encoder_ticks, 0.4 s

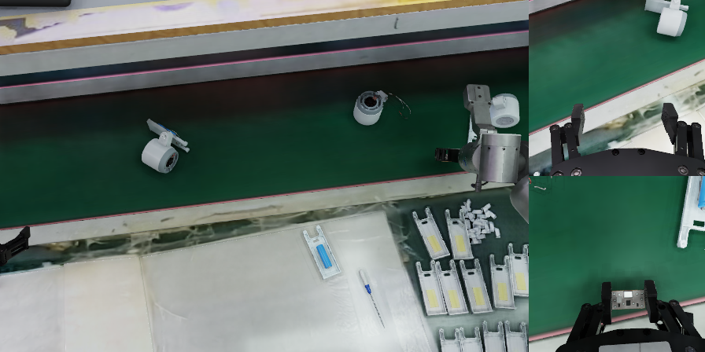R joints 75 56 -90 -73 117 39 -36, 576 -412 42, 49 -11 -87, -21 -98 1, 29. L joints -1 52 -29 -103 -17 58 -59, 468 421 228, 75 -33 -57, -41 -91 -1, 70. Camera 125 50 1036, 42 -6 -91, -15 -99 0
2902,2686,1029,1214,3374,2488,1637,29,2033,2643,1713,875,1853,2706,1371,70

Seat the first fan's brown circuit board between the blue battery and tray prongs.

2904,2692,1033,1184,3392,2481,1608,23,2033,2643,1713,875,1853,2706,1371,70
